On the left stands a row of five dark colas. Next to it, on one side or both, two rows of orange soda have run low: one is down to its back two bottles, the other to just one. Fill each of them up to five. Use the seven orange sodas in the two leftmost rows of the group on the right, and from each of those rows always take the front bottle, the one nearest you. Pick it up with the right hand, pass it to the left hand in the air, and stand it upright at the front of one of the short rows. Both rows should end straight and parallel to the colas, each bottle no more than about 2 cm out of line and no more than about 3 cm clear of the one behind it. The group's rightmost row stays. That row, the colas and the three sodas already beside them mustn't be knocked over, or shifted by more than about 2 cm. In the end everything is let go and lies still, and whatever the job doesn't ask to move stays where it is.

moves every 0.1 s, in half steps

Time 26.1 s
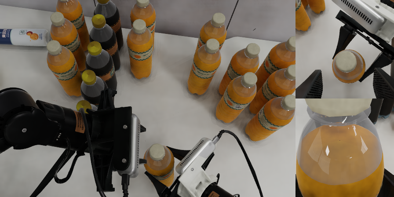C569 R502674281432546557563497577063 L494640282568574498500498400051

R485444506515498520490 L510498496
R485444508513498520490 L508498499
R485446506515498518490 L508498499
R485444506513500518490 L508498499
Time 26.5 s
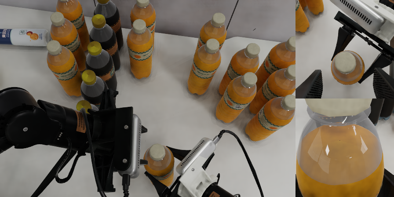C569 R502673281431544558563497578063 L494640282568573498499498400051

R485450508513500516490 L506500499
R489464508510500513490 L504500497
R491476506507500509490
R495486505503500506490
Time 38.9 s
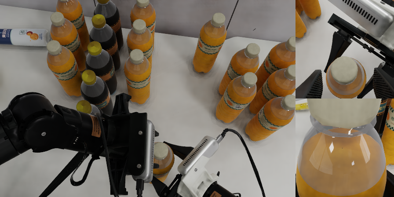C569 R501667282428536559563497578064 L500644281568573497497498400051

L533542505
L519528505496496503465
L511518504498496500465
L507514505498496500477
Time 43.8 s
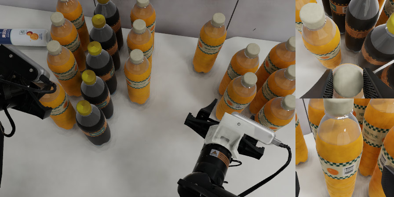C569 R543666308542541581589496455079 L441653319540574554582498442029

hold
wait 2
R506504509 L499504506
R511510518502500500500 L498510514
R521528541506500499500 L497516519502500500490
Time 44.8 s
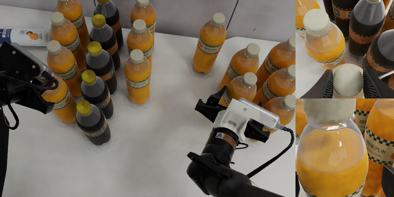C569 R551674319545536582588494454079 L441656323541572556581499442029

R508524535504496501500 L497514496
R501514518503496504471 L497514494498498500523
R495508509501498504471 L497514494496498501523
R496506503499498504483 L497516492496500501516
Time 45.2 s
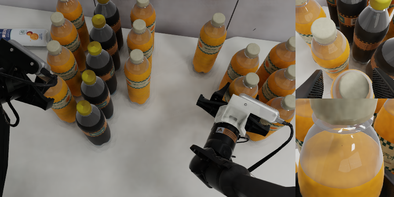C569 R552676322544534583589494455064 L441654325541569560582500443050

R496508503498500502486 L497526482490502502500
R498508500499500504486 L499526480490504502500
R498506500499500504486 L499524482490504502500
R498506500 L500518486492502501500
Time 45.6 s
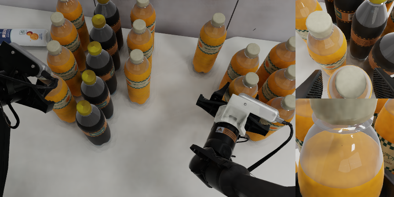C569 R552676323544534583589494455064 L441656323541571557582499442050

R496496499499498504490 L501502492
R493484497499496504490 L501488496
R475466484498480502490 L507458493500504500500
R457448470500466502490 L513432492502510502500
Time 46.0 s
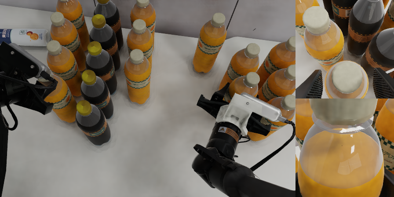C569 R551676321540538583591496459064 L441654322542572555581497442050

R436440455504450499490 L538414474502522502500
R423432451510440496490 L560410458500532502500
R417432450514436496490 L581432438500544502500
R415438451515434496490 L594454428500548502500
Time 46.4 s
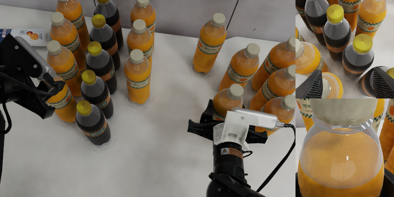C569 R540673312511543590599497490064 L451641315551572546569498428050

R413446449518434497490 L601480421500552502500
R410454445518434501490 L605492421500552502500
R408456444519434503490 L607498422500554502500
R404454442519434505490 L609500424500554502500
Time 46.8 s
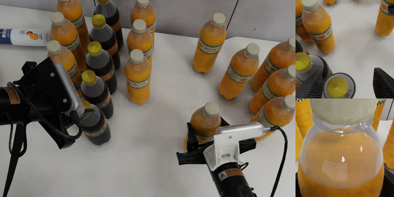C569 R526673301477544587596497527064 L468640302562573529545498411050

R401452439519434505490 L609504424500554502500
R399450439519434507490 L611504422500552500500
R401450439520438509490 L602504427500548500500
R403448440520440511490 L595502432500544500500
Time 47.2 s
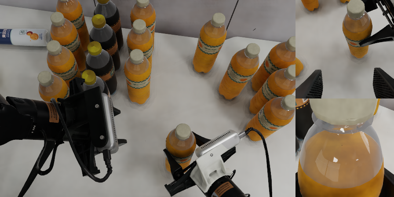C569 R513674289449546573581498558064 L485641289567574510517498402050

R417446448518448513490 L580500445500536500500
R424444457519456515490 L567500453500530500500
R443444471519468515490 L548500468500522500500
R455444483519478515490 L535500478500516500500
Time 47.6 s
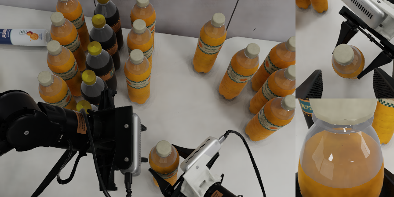C569 R504674282435546560567498574064 L494641282568574500502498400050

R467444495517486518490 L520500489498508500500
R472442502517492518490 L513500494
R477442506517494518490 L510500496
R477442510517496518490 L510500496
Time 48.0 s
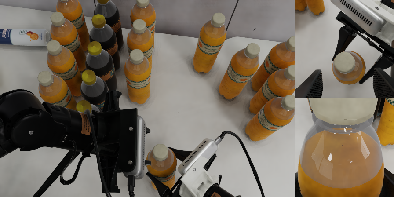C569 R503674280433547558564498577064 L496641282568574498500498400050

R479442509517496518490 L510500496
R480442511519496517490 L506500497
R480444511517496518490 L504500499
R483452509514498514490
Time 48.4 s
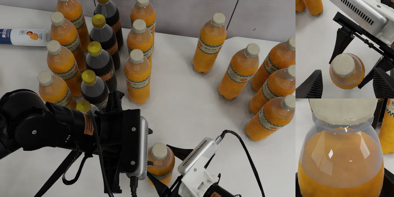C569 R502670281430541559563498577064 L496641281568574498499498400050

R489468506510498511490
R496486503505500505490
hold
R502504500
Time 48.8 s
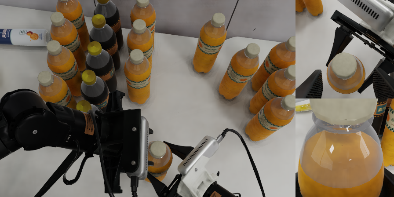C569 R500667282428536560563497578064 L497641281568574498499498400050

R502506500
R502506500
R502506500 L506508501
R502506498 L512516502
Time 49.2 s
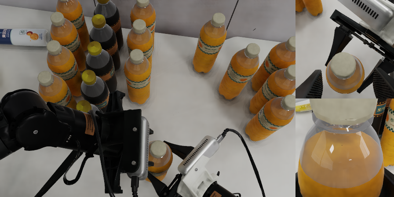C569 R500667282428536560563497577064 L497641281567574497499497400050

R502504498 L523530504498500498500
R500504498 L532540507
R500504498 L530538507
R502504498 L523532504500500500500
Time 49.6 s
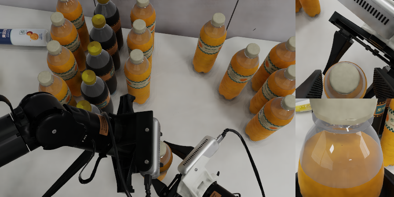C569 R500667282428536560563497577064 L501646282568573496499495400050

R502504498 L513518504500500500465
L505510503500500500465
L500506502502502500477
L500504500502502500486
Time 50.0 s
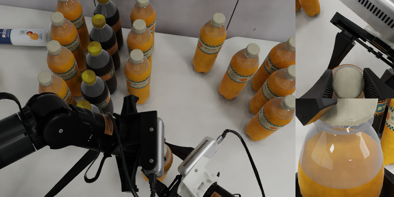C569 R501667281428536560563497577064 L502648282568573496499494400030

L500504502502502500486
L500504502502502500486
R500500502500500500532
R500500502500500500532
R502504500498500498523
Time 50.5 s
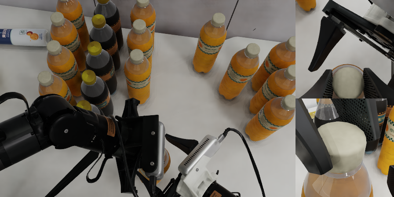C569 R499663282427530561563497578092 L502652281565576493497494400030

R507526495493500491505 L503478506503496493490
R509530494490500489500 L505466507505496491490
R507528493493500491500 L505468507505496491490
R505522495495500493500 L505472507503496491490
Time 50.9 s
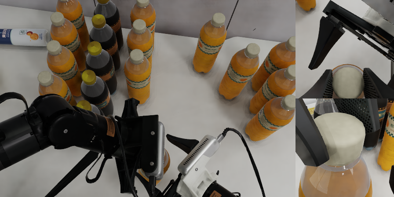C569 R500665282427533560563497578095 L502651281566575494497494400030

R516514487 L503480508503496493490
R527512478 L501492506
R539508465 L499498508500494500490
R542504461 L496502511500494500490
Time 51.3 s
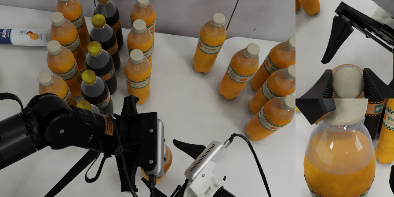C569 R504666279428535560563497578095 L502649282567574496499495400030

R542504471498504500500 L493504517500490500490
R540504482498508500500 L491506522500490500490
R551506502498522500500 L488508528500486502490
R564506518500534500500 L485512531500484502490
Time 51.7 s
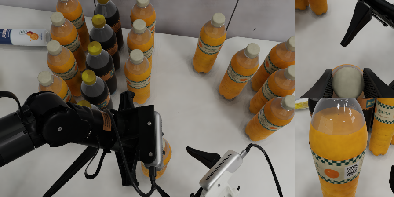C569 R511666277432535564568497573095 L502649285568573500505495400030

R571506550500546498488 L481514535500480502490
R572506574500554498488 L480514540500478502490
R566504595500560500492 L479514546500476502490
R556502611500562500500 L478512552503474504490
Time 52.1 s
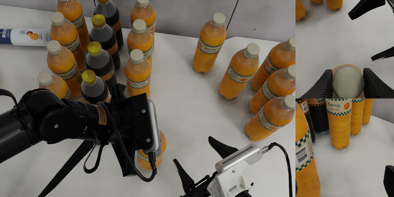C569 R522668288454537581586498550083 L499650291567574508517495402030

R546494624504564501500 L475512559503472504490
R540492627506564499500 L473512561502470502490
R534494624506564499500 L474512563502468502490
R532494623504564499500 L474512563502468502490
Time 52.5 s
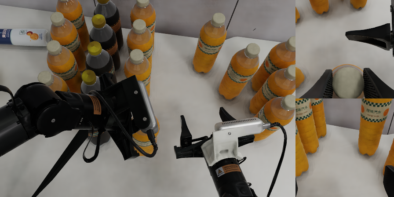C569 R527668308485536592598498518083 L495650300564574519533496406030

R527496617502564498500 L475512561502472502490
R524498614502564498500 L475514559502474502490
R519502608501564496500 L478516552503476504490
R516504603501564496500 L482518550503478504490
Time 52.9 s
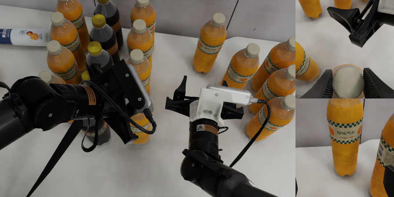C569 R529669328517535592598497482083 L491651308561574529546496411030

R509504594499560496500 L485518543503482504490
R505504584499558496500 L486516541502484502490
R500504567497548496500 L489512534502488502490
R500504553497540496500 L493510530502490502490
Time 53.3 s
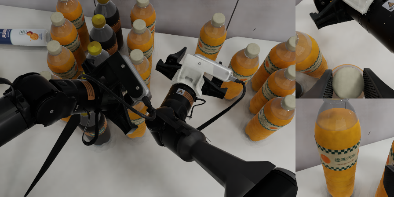C569 R528670343544535583589497454083 L489652312558574533553496416030

R501504532497526496500 L496510523505492503490
R503502520497518496500 L497510521504494501490
R505502507497510496500 L499506516
R505500503498506498500 L500506512
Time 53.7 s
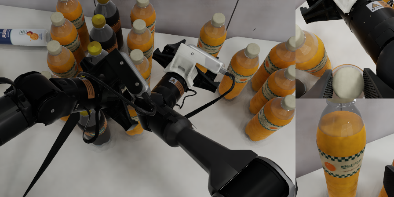C569 R528670346551535579585496447083 L488652314557574536556497417030

R506500499 L500508510
R504498499 L500510510
R504498499 L500508510
R504498499 L499508508
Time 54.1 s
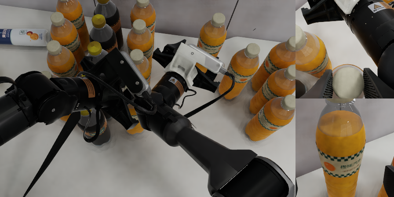C569 R528670346552535578584496446083 L489652315557574536556497417030

L499506506
L498506502
hold
hold
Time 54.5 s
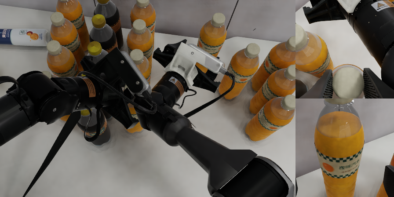C569 R528670346552535578584495446083 L488653315556574537557498418030

hold
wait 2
R506504509 L502506502
R513508518 L502514502
R529518540 L502520502
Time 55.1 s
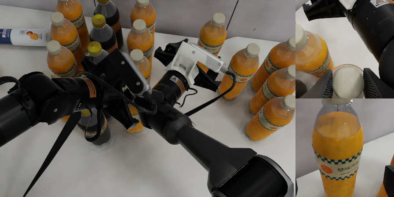C569 R530671348553535577583495445083 L488654315556574537556498417030

R538528561 L502522502
R539530569 L502518500502500498490
R535528567 L502512500
R522518551502494500500 L502508498
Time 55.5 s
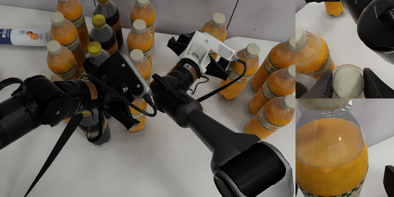C569 R538676357555536576582495443083 L489656316557573538556499417030

R510510537502494500500 L499508496
R497504521502494500467 L499508494496500501523
R492500513502494500467 L499508494496500501523
R493498507500496498480 L497510492496500501516
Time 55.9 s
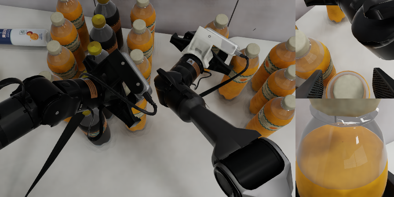C569 R539677360554535577583496444064 L490654317559570540557500418050

R495500505500496498486 L494520489493500505500
R495500505500496500486 L492524487491502507500
R496500503500496500486 L492524489493502507500
R496500503 L494520491493502505500
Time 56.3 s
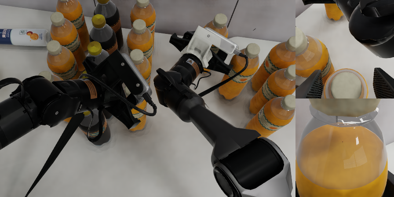C569 R539677360553535577583495445064 L489655316558571539556499417051

R494488501 L495512495
R493478497502496502490 L497502496
R484458474502484502490 L500488498
R474438451502472502490 L502474498500502502500
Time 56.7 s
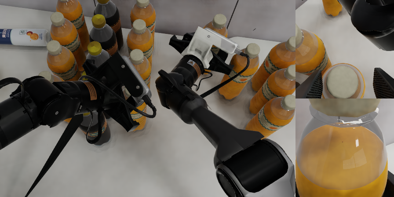C569 R538677358549538579586493449064 L489656315558573536556498417051

R458430424502456502490 L503456493502506500500
R443422408508446501490 L502442489502508500500
R436424401512440502490 L505434471502518500500
R433430399515438504490 L509430456502524500500
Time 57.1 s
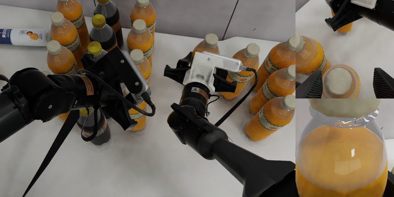C569 R530674342523543587597493478064 L489649313559574533551498414051

R435440399517438503490 L515438439502532500500
R437444399517440505490 L517448428502536498500
R437446399517440505490 L518464424502538498500
R437446399517440507490 L518476422502538498500
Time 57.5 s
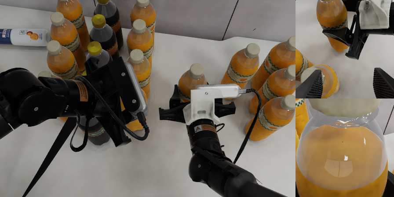C569 R521674322491544589599495513064 L491642302564574522534498406051

R435446399517440507490 L518486424502538498500
R435446397518440509490 L517494426500538500500
R433446397520440511490 L515500431500534500500
R433446395518438511490 L512500435500532500500
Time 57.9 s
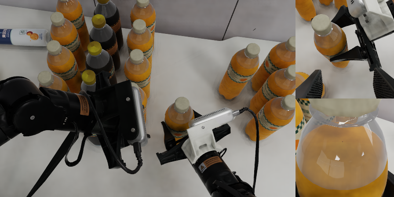C569 R513674303460546580589496546064 L494641292567574509515498401051

R434444401518442513490 L511498444500526500500
R434444405518444513490 L508498450500524500500
R443444422517454516490 L508498458500520500500
R449444435517460518490 L505498465500516498500
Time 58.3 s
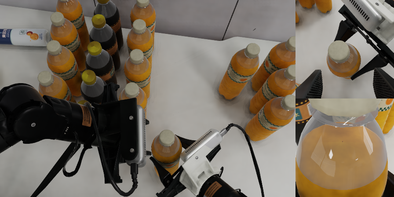C569 R505674286439546564571496570064 L495641285567574501504498400051

R459446458515472518490 L504496473500512498500
R468446475515480518490 L503496479500508498500
R474442492515490520490 L502496486
R478440503515496520490 L502496489
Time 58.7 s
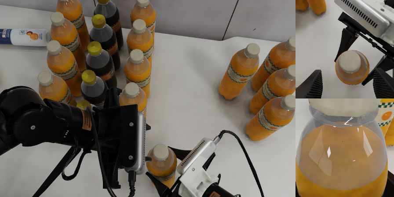C569 R503674281432547557563497577064 L496641283568574499500498400051

R481440509515498520490 L501496492
R482442511515498520490 L501496492
R483442511515500520490 L501498494
R484442513515500520490 L501498496
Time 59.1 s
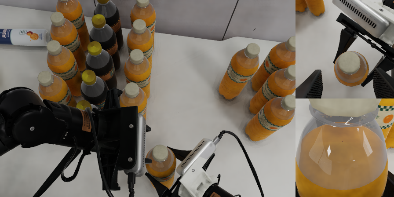C569 R502673280431544557563497578064 L496641282568573498499498400051

R486448512513500518490
R487460510510500515490
R491474507506500509490
R495486507
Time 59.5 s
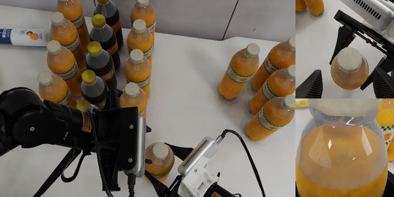C569 R501668281428537559563497578064 L496641282568573498499498400051

R499492504
hold
hold
hold
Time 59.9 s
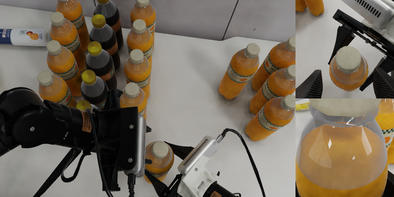C569 R501667282428536559563498578064 L496641282568573498499498400051

hold
L508506499
L516512499498500500500
L532526499
L545538503
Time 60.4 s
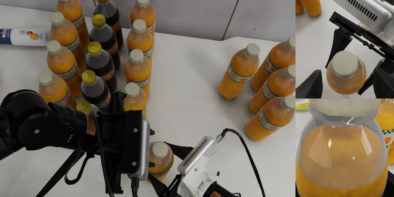C569 R500667281428536559563497578064 L498642281568573497497498400051

L543538505496498501500
L533534507
L519522505496496501465
L513514506498498500465
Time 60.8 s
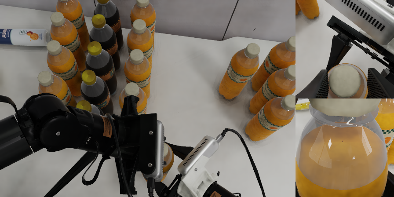C569 R500667281428537559562497578064 L503646281568573496498497400034

L507510505498498500477
L506512501498498502487
L507510503498498502487
L506510501498498500487
R500500500500500500532 L506510501
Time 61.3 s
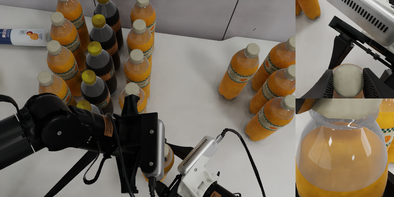C569 R500667282428536559563497578068 L503647281568573496498496400029

R498498500502500500532 L504508501
R500506498500500498523 L502502502
R509538491490502489505 L505474507503498493490
R510544488490502487500 L508460511506498489490
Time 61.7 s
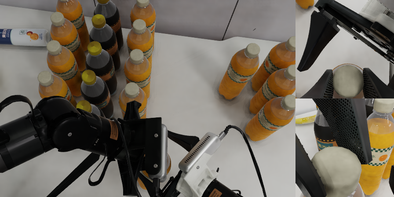C569 R499662283427530561563497577094 L503652280564576493498493400029

R510542488490500487500 L506464509507498491490
R509534491493500491500 L503474506505498493490
R518522483495500495500 L497484505503498495490
R527510478 L492492503
